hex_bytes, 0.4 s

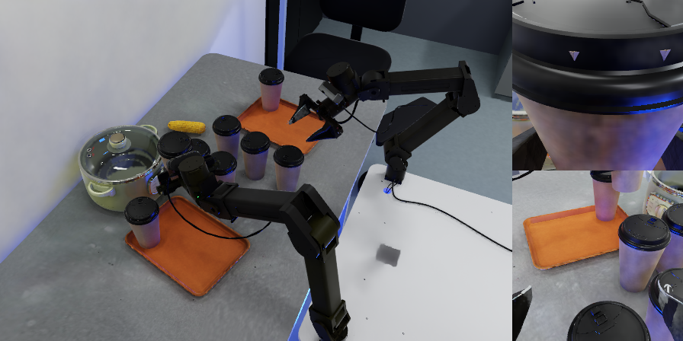R 126 871 1003, -80 39 -46, -49 2 87, 87. L -202 892 884, -47 29 83, 87 -2 50, 71. Camera 1111, 0 72 70, 100 0 0

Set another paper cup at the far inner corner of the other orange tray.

58B80F78970B81485E0025907B497AA767F5718A93
